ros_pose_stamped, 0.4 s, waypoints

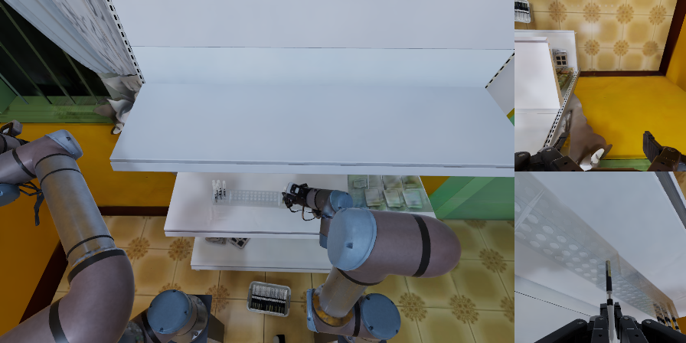R 462 -58 679, 51 54 -67, -72 69 1, 10. L 387 683 992, 48 1 -88, 1 100 2, 88. Camera -109 29 1656, 57 3 -82, 2 -100 -2
right_pose: {position: {x: 0.4620, y: -0.0581, z: 0.6785}, orientation: {x: -0.356, y: 0.842, z: 0.164, w: 0.369}}
right_gripper: {position: 0.0103}
left_pose: {position: {x: 0.3871, y: 0.6828, z: 0.9917}, orientation: {x: 0.006, y: 0.969, z: 0.007, w: 0.246}}
left_gripper: {position: 0.0876}

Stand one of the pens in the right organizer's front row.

right_pose: {position: {x: 0.4618, y: -0.0576, z: 0.6567}, orientation: {x: -0.352, y: 0.844, z: 0.164, w: 0.370}}
right_gripper: {position: 0.0220}
left_pose: {position: {x: 0.3871, y: 0.6828, z: 0.9918}, orientation: {x: 0.006, y: 0.969, z: 0.007, w: 0.246}}
